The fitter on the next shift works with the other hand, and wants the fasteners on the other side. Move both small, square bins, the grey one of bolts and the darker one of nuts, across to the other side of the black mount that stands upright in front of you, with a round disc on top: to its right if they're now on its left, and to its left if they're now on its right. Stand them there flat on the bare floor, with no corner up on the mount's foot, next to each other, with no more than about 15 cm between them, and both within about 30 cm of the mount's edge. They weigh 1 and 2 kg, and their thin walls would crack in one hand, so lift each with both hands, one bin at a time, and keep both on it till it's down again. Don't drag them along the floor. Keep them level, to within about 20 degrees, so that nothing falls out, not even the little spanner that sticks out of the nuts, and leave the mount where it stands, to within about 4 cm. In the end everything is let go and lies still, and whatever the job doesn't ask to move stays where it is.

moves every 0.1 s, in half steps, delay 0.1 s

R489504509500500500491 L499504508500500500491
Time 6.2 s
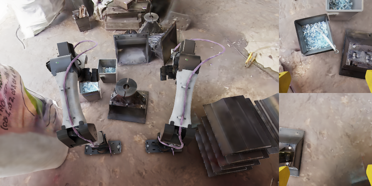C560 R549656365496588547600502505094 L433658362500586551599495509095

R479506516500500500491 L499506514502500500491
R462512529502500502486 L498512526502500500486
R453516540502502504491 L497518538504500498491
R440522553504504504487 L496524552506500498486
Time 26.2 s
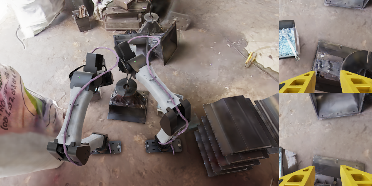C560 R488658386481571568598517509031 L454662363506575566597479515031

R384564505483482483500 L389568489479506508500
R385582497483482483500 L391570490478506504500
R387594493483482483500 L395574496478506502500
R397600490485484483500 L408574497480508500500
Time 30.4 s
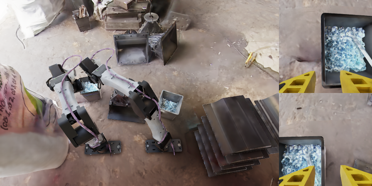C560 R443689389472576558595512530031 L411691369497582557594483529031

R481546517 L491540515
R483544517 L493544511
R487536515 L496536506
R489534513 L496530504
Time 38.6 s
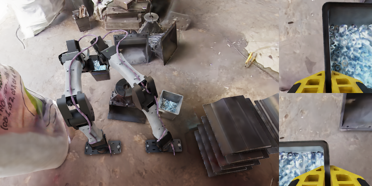C560 R461675413482574565598510516004 L430678397505580560598484513004

R572534528490506501497 L571524539490504499497
R580530522492506501497 L579520532492506499497
R583526516494506502497 L582518528494506498497
R581524512496506502497 L578516524496504500497
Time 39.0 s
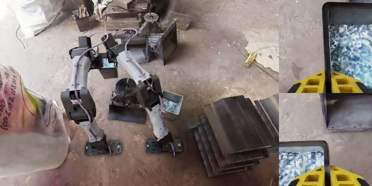C560 R475676416486576564599510510004 L442679402509582557598484507004

R581524508496506502497 L580516518496504500497
R579526504496506502497 L579518514496504500497
R574526502496504504497 L573518512496504502497
R576526498496506504497 L575518508496504502497
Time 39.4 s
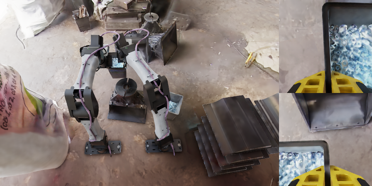C560 R488676415490576564600509504004 L454679403513582556599483502004

R578526496498506504497 L577518506498504502497
R574526494498504504497 L574518502498504504497
R576524492498504504497 L574516500498504504497
R575522490498504504497 L576516500498502502497
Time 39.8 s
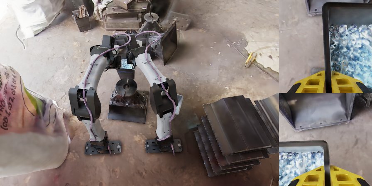C560 R502677412495577564600509498004 L468680402517582555598483496004

R572522492500504504497 L572516500498502504497
R573520490500504504497 L574512500498502504497
R575518490500504504497 L574510500500502504497
R570516493500502506497 L568508501500502504497
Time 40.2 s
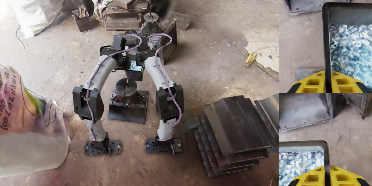C560 R518677407499577564599509490004 L483680400521582553598483488004

R569516491498502504497 L570508499498500504497
R571516490498502506497 L570506499498502506497
R568518493498502506497 L564508499498500506497
R570522493498502506497 L566514499496500506497
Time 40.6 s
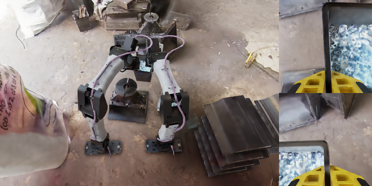C560 R530675404504576565598509484004 L495678398525581553597482482004

R570528495496502506497 L568518499496500506497
R564532497496500506497 L564522501497498508497
R566540501496500506497 L565530505497498508497
R566546503499500508497 L565536507497498508497
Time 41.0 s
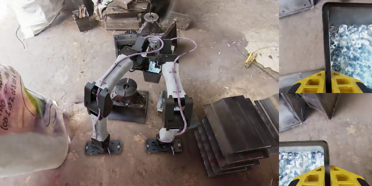C560 R545675400509576564597508477004 L510678397529581550595481475004

R563548507499500508497 L561538511499498508497
R561556509500500506497 L561546513499496508497
R561560513500498506497 L559552515501496508497
R557562516502498506497 L556552518503496508497
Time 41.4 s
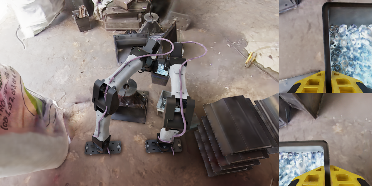C560 R556679398512577562595509471004 L521682397531582547594482470004

R552568518502496506497 L550562520502494506497
R544576523504496506497 L544570525504494506497
R524582528504492506497 L524574524504490506497
R508586529504490506497 L508578525505488508497
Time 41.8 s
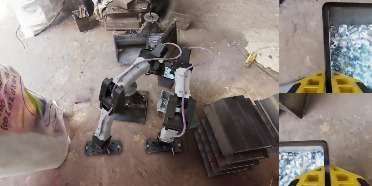C560 R567687395516577562593509465004 L532690397534582545592482464004

R492584531502488506497 L492578523503486508497
R484584529501486508497 L486578521503484508497
R484584525499486508497 L483576519501486508497
R484582523497486508497 L483574517501486508497
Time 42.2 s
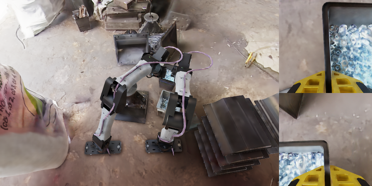C560 R568693396516576563593509466004 L532696397534582545592482464004

R483578519495488508497 L481570514501486510497
R483574515493488509497 L481566512499486510497
R483572511493488511497 L479564510499488510497
R483566511493488511497 L479558510499488512497
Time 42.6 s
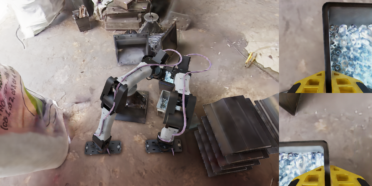C560 R568697396516576563594508466004 L532700397534583545592482465004

R483568507491490511497 L477558508497488512497
R480568506489490511497 L476558504495488514497
R480570502487490511497 L474560502495488514497
R480576498485490511497 L472564500493488515497
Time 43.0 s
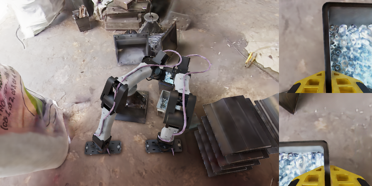C560 R568698396515577562594509466004 L532701397533583545592482465004

R480574498485490511497 L472564500493488515497
R480570500485490511497 L474560502495488514497
R482566499487490511497 L474556502495488514497
R482564501487490511497 L474554504497490514497
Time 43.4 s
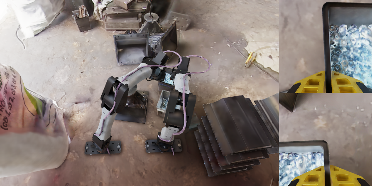C560 R568699396515577561594509466004 L532703396533584544592482466004

R482564501487490511497 L474554504497490514497
R482564501487490511497 L474554504497490514497
R482558499489492511497 L474548504497492514497
R482556495487492511497 L474546502497492514497
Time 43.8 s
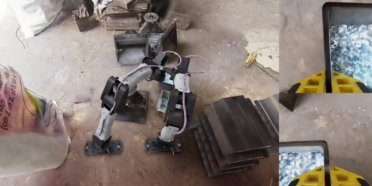C560 R567700397514577562594509468004 L532703397532583545593481468005

R483554489487494511497 L476544498495494514497
R483554483485496511497 L475542492493496515497
R483554481483496511497 L477542490491496515497
R483552481483496511497 L477542490491498513497
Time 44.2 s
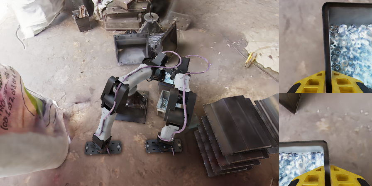C560 R567701398513576564595509469004 L532704398532582547593482468005

R487542485487498509528 L481534491493498511527
R489530489490498507528 L487526493495498508527
R491516491492496501519 L489514493497502508519
R495510482487494493500 L492514475493510515500
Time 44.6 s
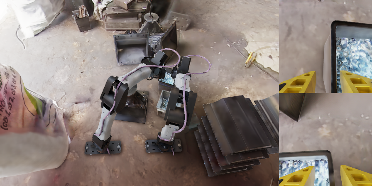C560 R568699401513572568593515467031 L532701403535578552593476473030

R493506464481494491500 L494510450489516519500
R488500453479492492500 L489502439488518523500
R485484437477492492500 L480486427486518525500
R482474425473492492500 L476472418484520525500
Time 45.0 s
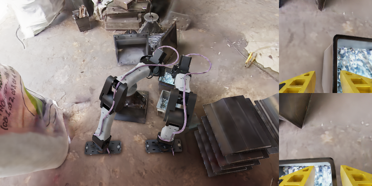C560 R568693402513567573593517467031 L532697404537574556593472475031

R483472415469492492508 L467468410482520527509
R485478411467492493508 L463470405480520530509
R487488407463492495513 L458476401478520532513
R485494405461490495510 L456484401477520534509
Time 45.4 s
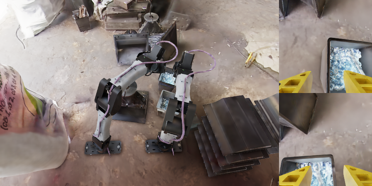C560 R569679396515564575593517467043 L529684401539571558592471475043

R483494405460490495514 L454488401477520534514
R480494403460488495509 L454488399477520534509
R481502409461488495509 L456498403477520534509
R481514415461488495505 L461504409477520534505
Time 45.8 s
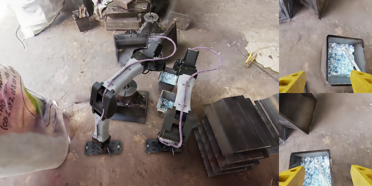C560 R569670391516564575592517466057 L526674396539571558592471475057

R480536429460486495500 L470526420477520534500
R481548441460486495500 L474542428475520534500
R482554447461486495500 L479552431475520534500
R482554451463488495500 L481552435477520534500
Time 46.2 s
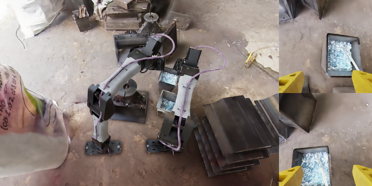C560 R569666387516565574592517466061 L524670394539572558592471475061

R484552453465488495500 L485550437478520532500
R484552455465488495500 L485550437478520532500
R485548457467490494500 L483548441480518532500
R487542461472492496500 L482542449482516527500
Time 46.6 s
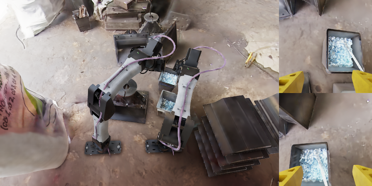C560 R568668386514569571593514467061 L524671391538575555592474472061

R489536467476494498500 L477538462484510523500
R492530473480496500500 L474532474485506519500
R492522479486498501500 L476526480487502515500
R495516486490500503500 L483522485489500511500
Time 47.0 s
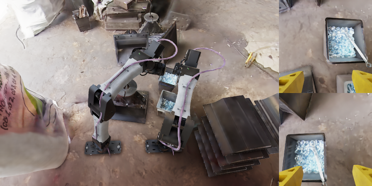C560 R567671382514574566594510469061 L523674387535579550592479468061

R496508494 L487516491492498507500
R498504498 L494512498496498504500
L496510502
L500508502
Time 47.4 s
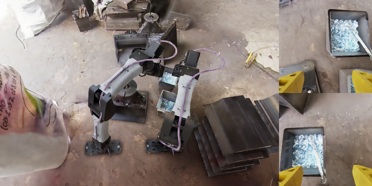C560 R567673381513576563594510469061 L522675386533581548593481468061

R500498504 L500506504
R500498504 L502506502
R500498504 L502506502
hold
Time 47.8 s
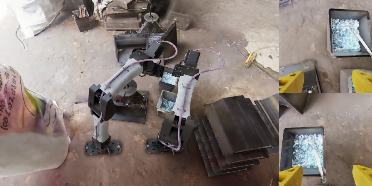C560 R567673381513576563594510469061 L522675386532582548593482469061

R500498504
hold
hold
hold
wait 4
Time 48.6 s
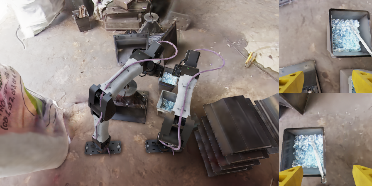C560 R567673381513576563594510468061 L522675386532582548593482469061

hold
hold
hold
hold
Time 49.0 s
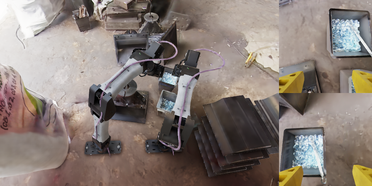C560 R567673381513576564594510468061 L522676386532582548593481469061

hold
hold
hold
hold
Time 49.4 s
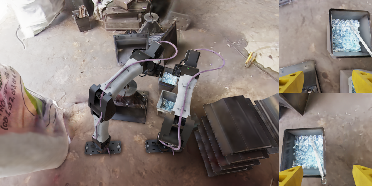C560 R567673381513576564594510468061 L522676386532582548593481469061

done
